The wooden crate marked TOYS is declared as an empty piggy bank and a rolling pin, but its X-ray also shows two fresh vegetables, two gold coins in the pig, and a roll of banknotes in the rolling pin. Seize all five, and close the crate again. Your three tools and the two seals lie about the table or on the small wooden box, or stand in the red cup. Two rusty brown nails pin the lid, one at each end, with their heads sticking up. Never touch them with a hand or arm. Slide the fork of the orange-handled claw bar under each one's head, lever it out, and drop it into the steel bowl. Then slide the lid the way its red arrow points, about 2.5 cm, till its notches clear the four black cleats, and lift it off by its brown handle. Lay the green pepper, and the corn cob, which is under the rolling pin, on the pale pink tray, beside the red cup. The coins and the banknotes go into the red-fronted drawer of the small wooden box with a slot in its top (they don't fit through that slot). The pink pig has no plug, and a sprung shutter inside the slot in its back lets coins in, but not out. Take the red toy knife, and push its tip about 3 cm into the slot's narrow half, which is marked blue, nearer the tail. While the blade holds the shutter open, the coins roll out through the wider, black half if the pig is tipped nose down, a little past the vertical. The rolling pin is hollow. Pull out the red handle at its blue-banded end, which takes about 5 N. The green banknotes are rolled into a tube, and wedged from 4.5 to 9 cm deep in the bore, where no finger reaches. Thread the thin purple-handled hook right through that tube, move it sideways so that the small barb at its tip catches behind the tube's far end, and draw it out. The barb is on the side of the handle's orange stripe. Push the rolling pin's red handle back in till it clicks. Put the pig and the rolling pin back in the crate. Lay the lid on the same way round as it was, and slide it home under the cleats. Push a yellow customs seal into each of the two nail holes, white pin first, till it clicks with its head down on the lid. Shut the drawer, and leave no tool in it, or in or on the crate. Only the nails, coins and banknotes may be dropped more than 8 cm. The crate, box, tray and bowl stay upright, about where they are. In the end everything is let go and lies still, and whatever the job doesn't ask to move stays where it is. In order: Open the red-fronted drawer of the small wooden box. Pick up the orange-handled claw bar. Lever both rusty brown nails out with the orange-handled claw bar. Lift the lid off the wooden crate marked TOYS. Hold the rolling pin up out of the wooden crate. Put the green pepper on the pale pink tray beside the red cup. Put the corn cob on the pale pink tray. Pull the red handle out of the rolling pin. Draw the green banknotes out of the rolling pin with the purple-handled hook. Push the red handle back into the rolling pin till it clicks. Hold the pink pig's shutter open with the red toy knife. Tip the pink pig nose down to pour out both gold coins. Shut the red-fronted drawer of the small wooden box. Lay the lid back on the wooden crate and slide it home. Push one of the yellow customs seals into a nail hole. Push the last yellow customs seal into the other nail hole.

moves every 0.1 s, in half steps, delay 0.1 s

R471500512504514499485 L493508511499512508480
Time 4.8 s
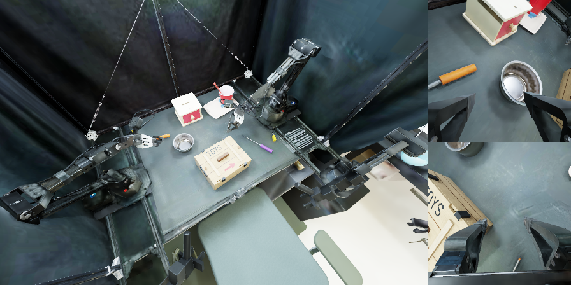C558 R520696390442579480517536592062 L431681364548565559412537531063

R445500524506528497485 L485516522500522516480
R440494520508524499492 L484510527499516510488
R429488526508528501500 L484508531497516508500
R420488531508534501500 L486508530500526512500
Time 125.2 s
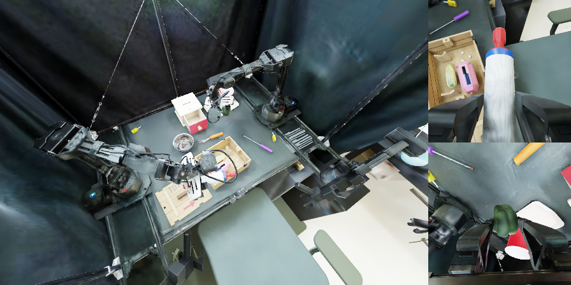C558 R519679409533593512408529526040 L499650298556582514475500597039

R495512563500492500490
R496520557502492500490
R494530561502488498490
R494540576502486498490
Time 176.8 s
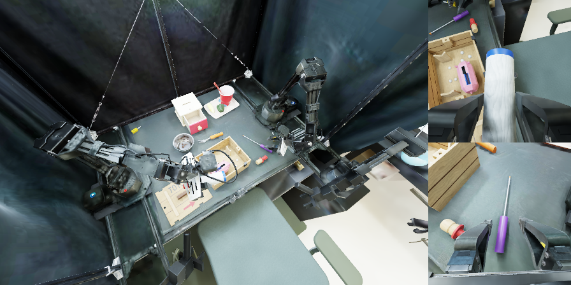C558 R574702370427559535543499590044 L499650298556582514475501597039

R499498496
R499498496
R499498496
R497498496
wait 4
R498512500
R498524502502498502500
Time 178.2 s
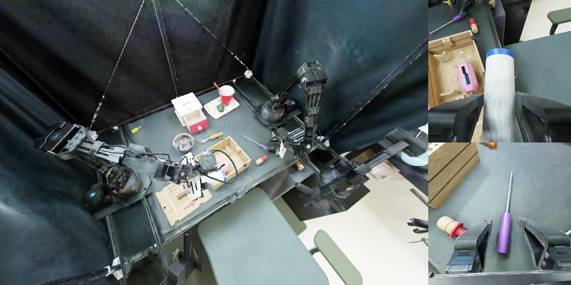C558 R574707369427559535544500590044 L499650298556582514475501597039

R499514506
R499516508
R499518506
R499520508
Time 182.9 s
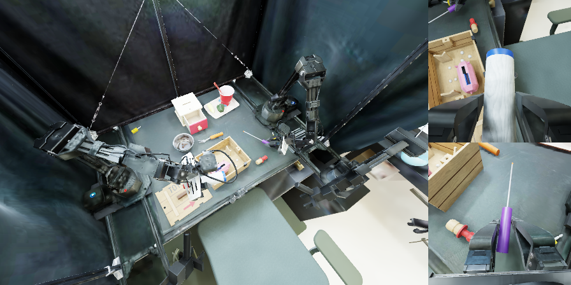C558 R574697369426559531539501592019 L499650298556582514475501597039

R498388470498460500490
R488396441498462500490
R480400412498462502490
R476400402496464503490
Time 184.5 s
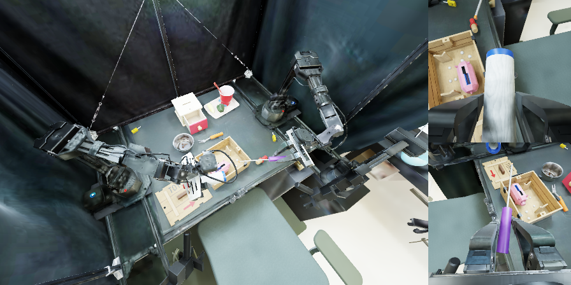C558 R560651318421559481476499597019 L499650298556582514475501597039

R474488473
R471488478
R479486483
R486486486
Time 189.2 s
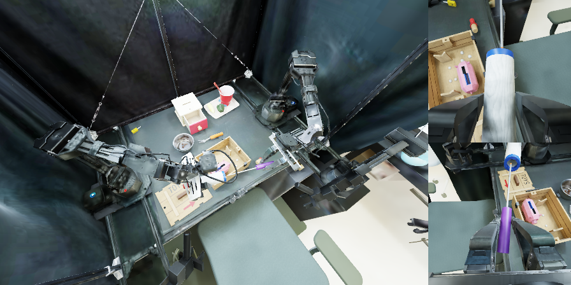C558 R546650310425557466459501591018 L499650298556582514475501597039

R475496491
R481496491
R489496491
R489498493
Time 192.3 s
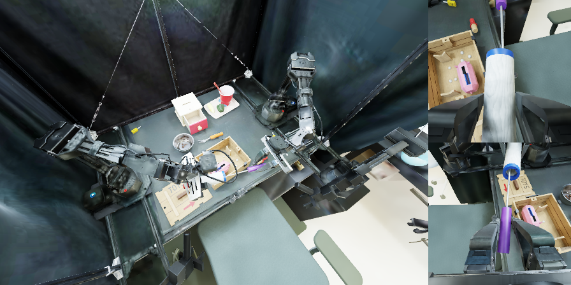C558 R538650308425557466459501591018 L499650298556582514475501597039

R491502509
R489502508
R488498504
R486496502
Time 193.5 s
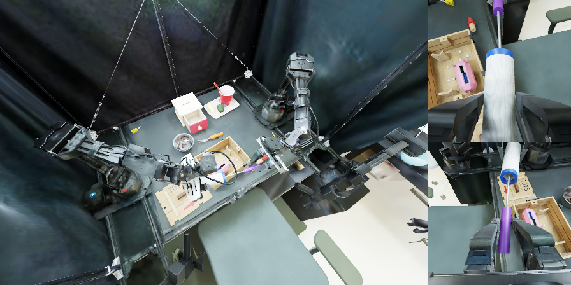C558 R534650307425557465459501591018 L499650296556582513475501597039

L501498510
L501498510
L501498510
R503500504500500500490 L501498510
R507502507 L501500506
R511502509 L501500506
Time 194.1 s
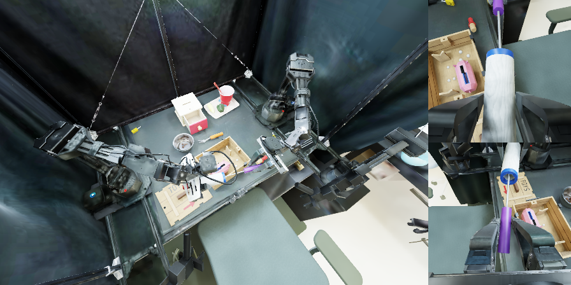C558 R534650307425557466459501591018 L499650297556582513475501597039

R514506510 L501500506
R516506510
R518504510
R509500507 L499500494
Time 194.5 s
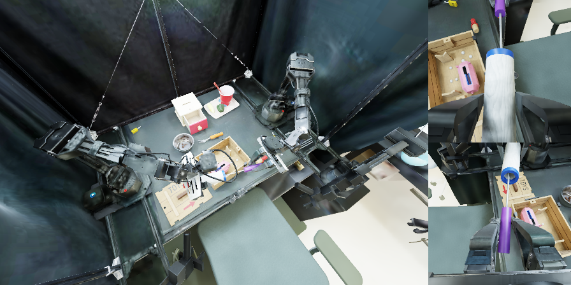C558 R535651309425557466460501592018 L499650298556582515474500597039

R505502503 L499502494
R500500500 L499500494
R494500499 L499500494
R492500499 L499500494
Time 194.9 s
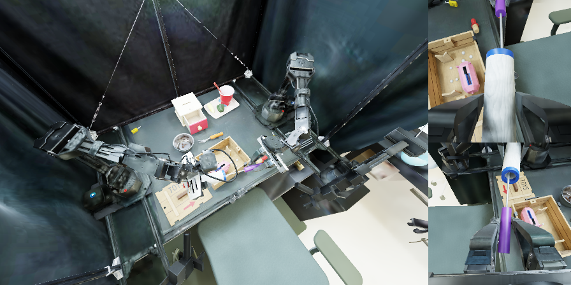C558 R535651308425556466459501591018 L499650298556582515474500597039

R490502499 L499500494
R486502500 L499500494
R484502500
R478502501
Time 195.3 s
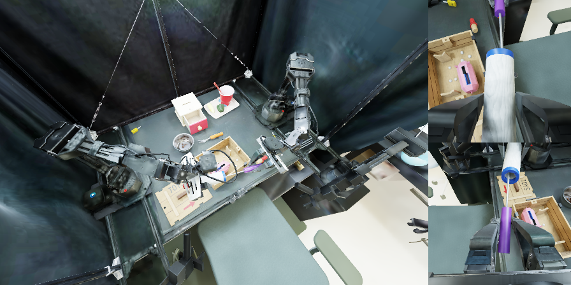C558 R535651308425557465458501591018 L499650297556582514475501597039

R474502502
R474500504 L501500504
R500500500500500500490 L503500508
R500500500 L503500510
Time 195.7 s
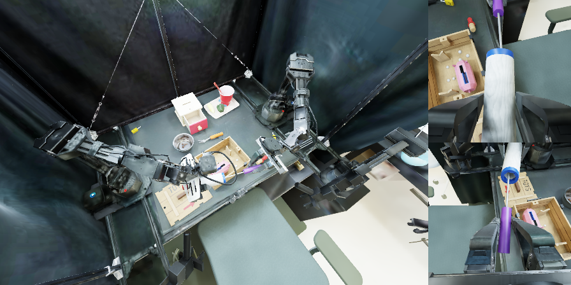C558 R534651307426557464457502590018 L499650296556582513476501597039

L503498510
L503500510
R506498499 L503498510
R512496500500504500490 L503498510
R520498499500506498490 L503498508
R520500501500506498490 L501500506
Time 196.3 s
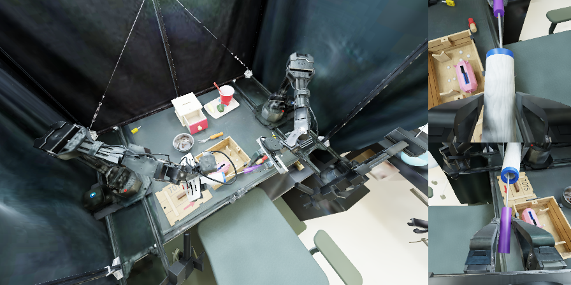C558 R534651307425557466459501591018 L499650297556582514475501597039

R524500501502504500490 L500500502
R528498500500504500490
R522500497
R516500496500502498490
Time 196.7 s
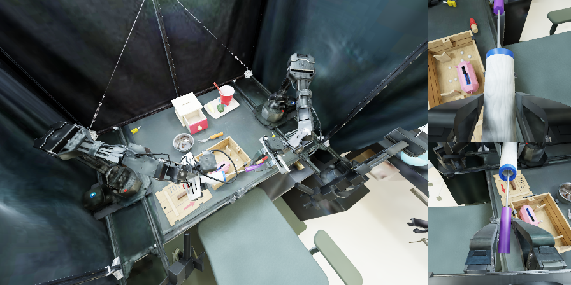C558 R536651309424557470463500593018 L499650297556582514475500597039

R506500497
R499498496
R497498496
R494500497
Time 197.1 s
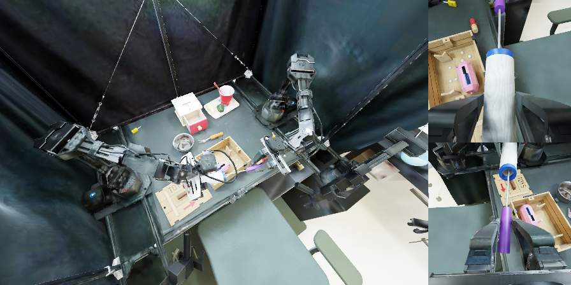C558 R537651308424557470464501593018 L499650298556582514475500597039

R490502497
R494502497
hold
hold
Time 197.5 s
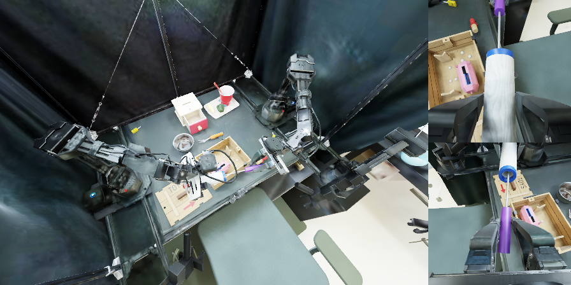C558 R535651308424557470464501593018 L499650298556582514475500597039

hold
R499500496
R497500494
R490498497
R490498497
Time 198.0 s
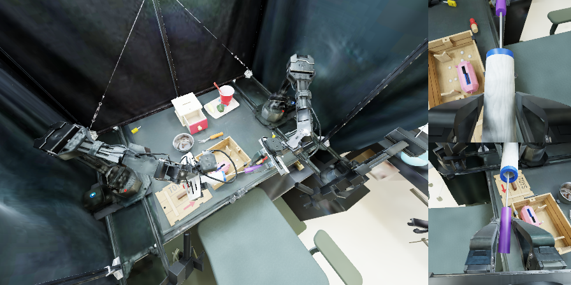C558 R535651307424558470463501593018 L499650298556582514475501597039

R486500498
R483500496
R488500498
R487500496
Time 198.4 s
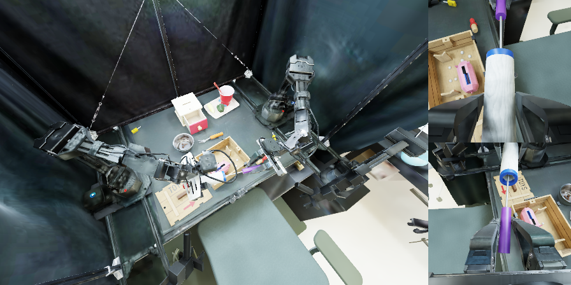C558 R533651307424558470464501593018 L499650298556582514475501597039

R487498496
R487498496
R486498498
R484500498
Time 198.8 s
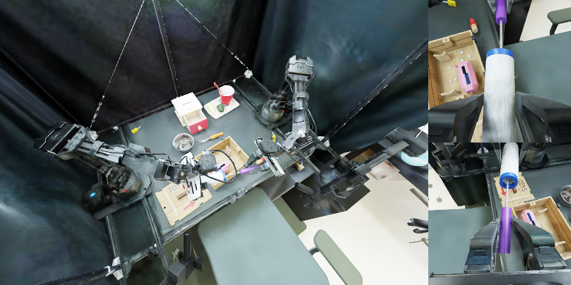C558 R530651306424558470464501593018 L499650298556582514475501597039

R485500496
R485500496
R485500496
R487498496
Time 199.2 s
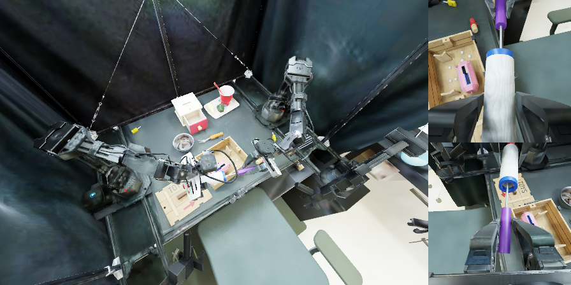C558 R528651306424558470464501593018 L499650298556582514475501597039

R485498496
R485498496
R486498498
R485498496
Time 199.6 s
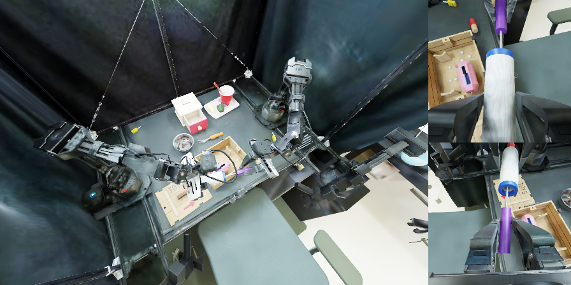C558 R525651305424558470464501593018 L499650298556582514475501597039

R485500496
R485500496
R485498496
R483496496
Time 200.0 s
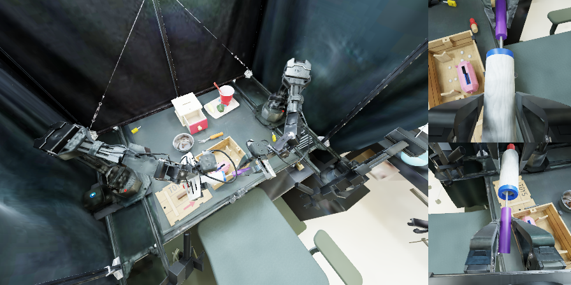C558 R523651304424558470464501593018 L499650298556582514475501597039

R486496498
R492498499
R498496498
hold
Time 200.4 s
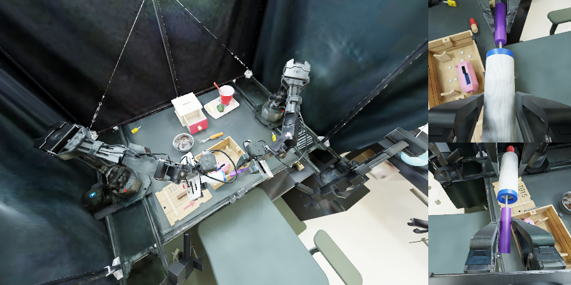C558 R521651304424558470464501593018 L499650298556582514475501597039

hold
hold
R502500500500504498490
R502500500502506498490
R504502499501508496490
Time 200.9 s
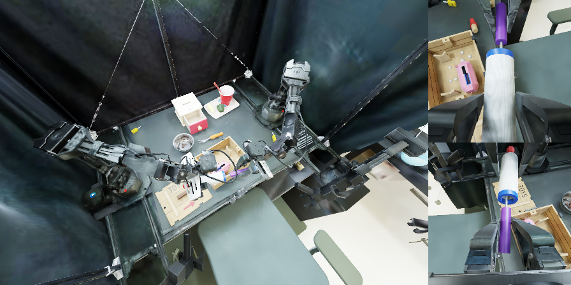C558 R520651304424558471465501594018 L499650298556582514475501597039

R506502499499506496490
R508504499499506496490
R508506499501506496490
R508504499501508496490
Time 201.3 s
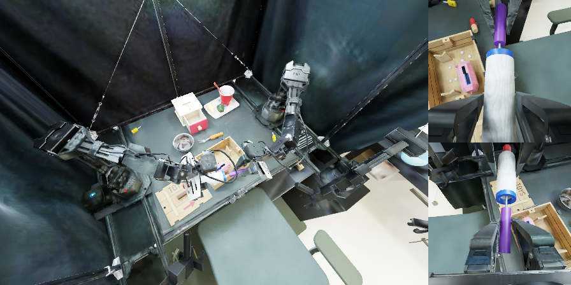C558 R520651304424560474469501595018 L499650298556582514475500597039

R508506499501508496490
R514506500501506494490
R520504499499504492490
R524504501501500492490
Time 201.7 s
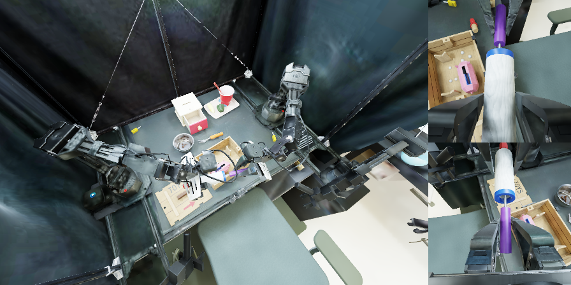C558 R520651304424562478473501596017 L499650298556582514475500597039

R526500500501500492490
R531502504501500492490
R537502505501498492490
R541502506501498494490
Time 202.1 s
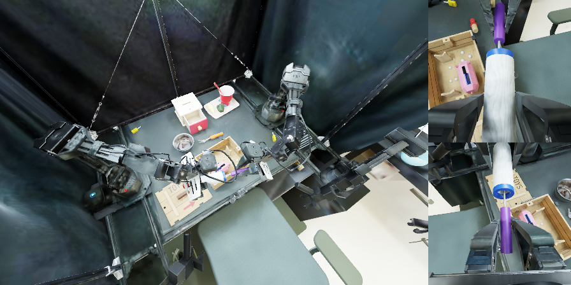C558 R522652305427565479474501597017 L499650298556582514475500597039

R547502507503496494490
R555502506503496494490
R557504506501496494490 L499502494
R555504506501496494490 L499502496
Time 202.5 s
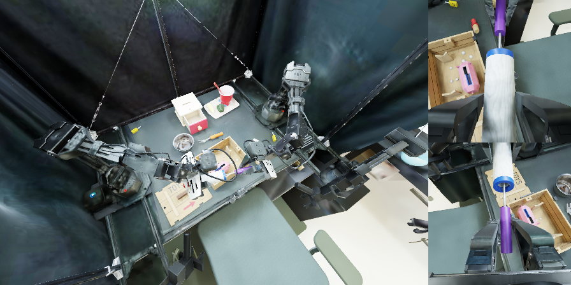C558 R527652307429567480474501597017 L499650298556582515474500597039

R551502507
R552506509503498495490
R548504509501500496490
R548504511501500496490
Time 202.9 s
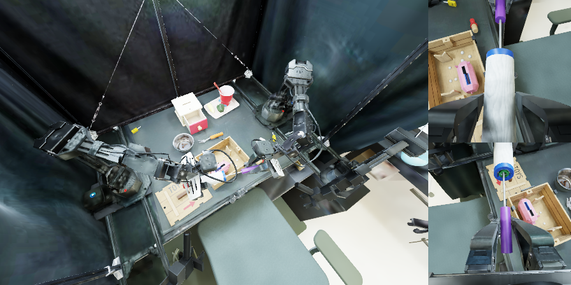C558 R533652308430569480473501596017 L499650298556582514474501597039

R548502511
R550502511501498496490
R550502513
R546502514501498496490
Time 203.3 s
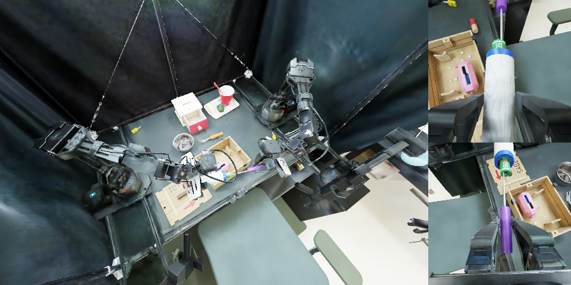C558 R539652309431570480474501596017 L499650298556582514474501597039

R542502512
R536502511
R527502508
R525502509
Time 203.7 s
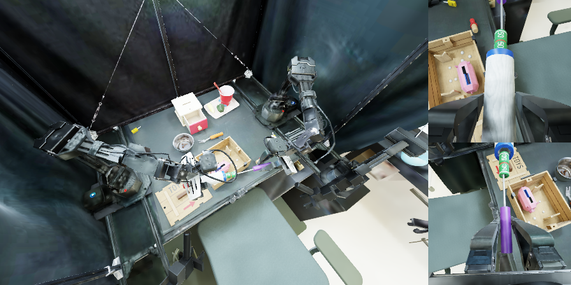C558 R544652310432571480473502596017 L499650298556582514474501597039

R525502509502500498490
R526502511
R528500510
R523500509
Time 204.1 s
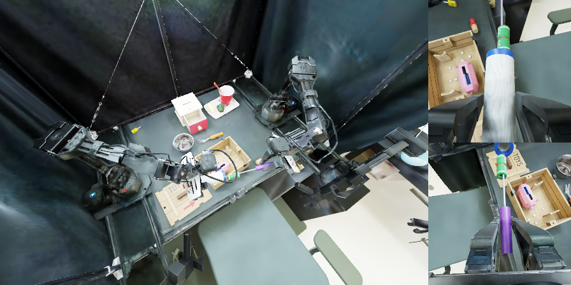C558 R547652311433572480473501596017 L499650298556582514475501597039

R519502507
R511502507
R511502507
R509500507
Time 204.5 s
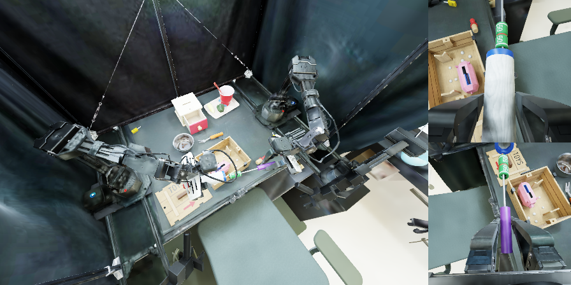C558 R548652311433572480473501596017 L499650298556582514475500597039

R509500505
R511500505
R509500505
R509500505
R509500507
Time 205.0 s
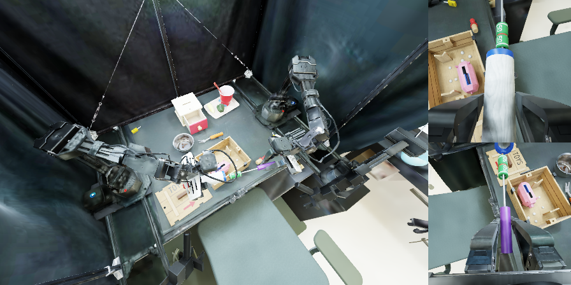C558 R548652311433572480473501596017 L499650298556582514475500597039

R507500505
R505500503
hold
hold
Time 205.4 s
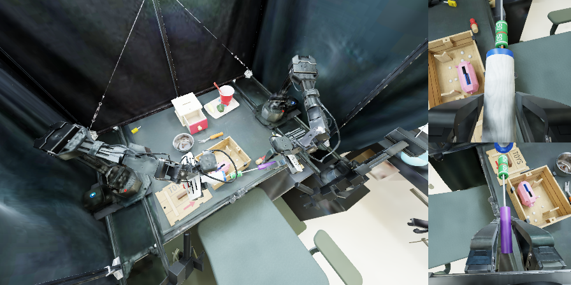C558 R549652312433572480473501596017 L499650298556582514475500597039

hold
hold
hold
hold
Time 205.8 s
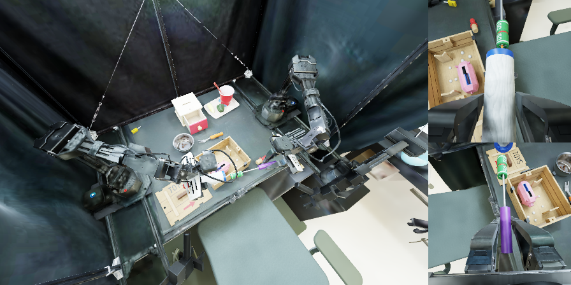C558 R550652312433572480473501596017 L499650298556582514475500597039

hold
hold
hold
hold
hold
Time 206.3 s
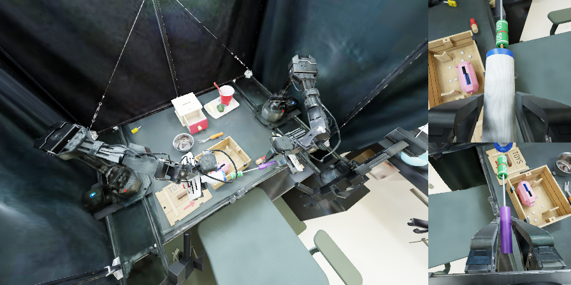C558 R550652312433572480473501596017 L499650298556582514475500597039

hold
hold
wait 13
R518500514
R534500526500502498490
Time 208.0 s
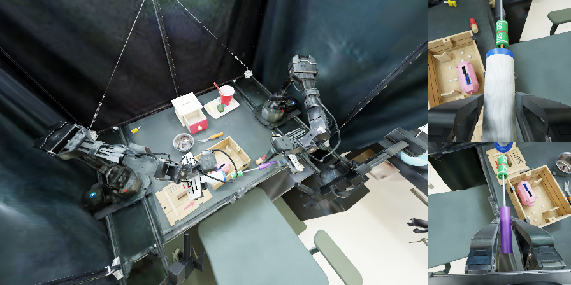C558 R550652312433572480473501596017 L499650298556582514475500597039

R529498550
R512500569501502496490
R494502572502504498490
R490504574502506498490
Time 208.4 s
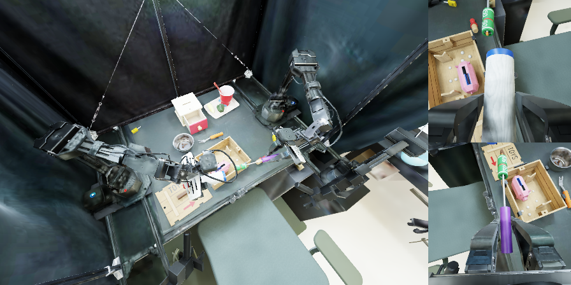C558 R554652321434573481474502596017 L499650298556582514475500597039

R489508578501506496490
R486506575501506496490
R487508577501506496490
R489510580501508496490
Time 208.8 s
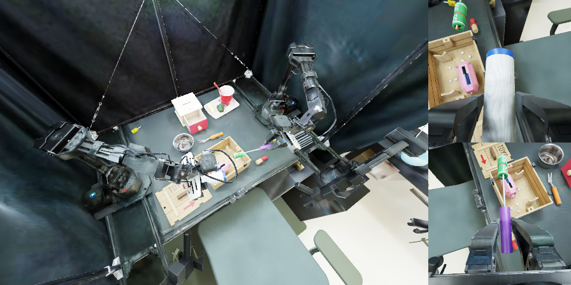C558 R553651334435574482475502597017 L499650298556582514475500597039

R490512572504506497490
R486516573503506495490
R483518577503506495490
R482520571503506495490
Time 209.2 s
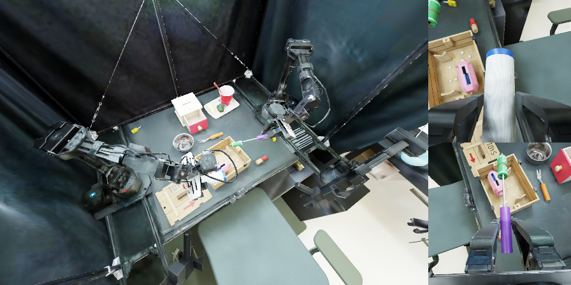C558 R552651347436575483478503598017 L499650298556582514475501597039

R480524572505506495490
R476528574507506495490
R475528568507508495490
R473530568505508493490
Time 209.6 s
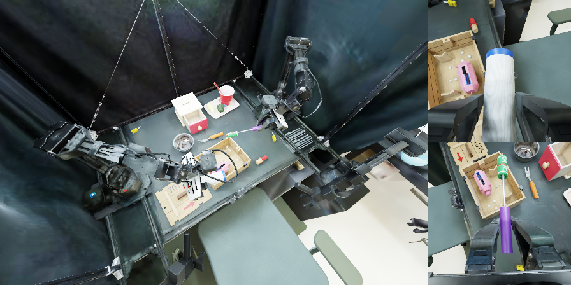C558 R549653360437576485482504598017 L499650298556582514475501597039

R474534570505506493490
R473532564505506493490
R473534566507508493490
R472534571507508493490
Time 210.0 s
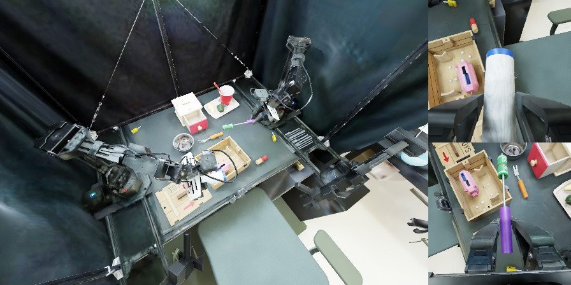C558 R545656372438577488485504599017 L499650298556582514475501597039

R473534566505508493490
R471536565505508493490
R467536567505508491490
R468534561505506491490
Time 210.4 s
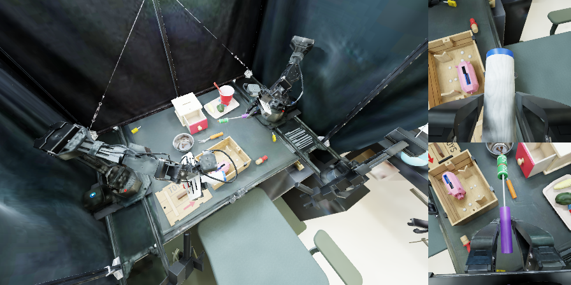C558 R540659384439579491489503599017 L499650298556582514475501597039

R462534558505508491490
R455538555505508489490
R456536549505508489490
R448536544503508492490
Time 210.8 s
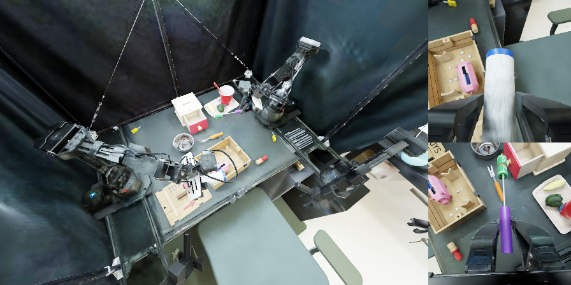C558 R533663394441580494493502600017 L499650298556582514475501597039

R439534539503506492490
R438530535503506492490
R434530535501506492490
R428524532499506494490
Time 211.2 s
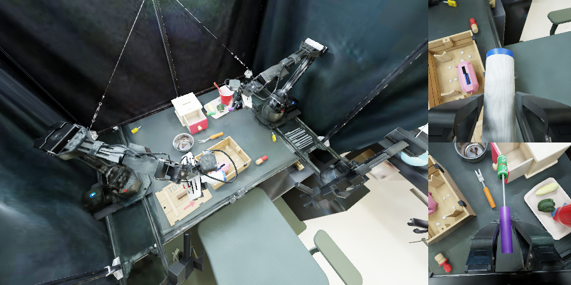C558 R524667402443582497495500600017 L499650298556582514475501597039

R430522532499506494490
R433516528498506486490
R435514525499506480490
R444502516498506468490
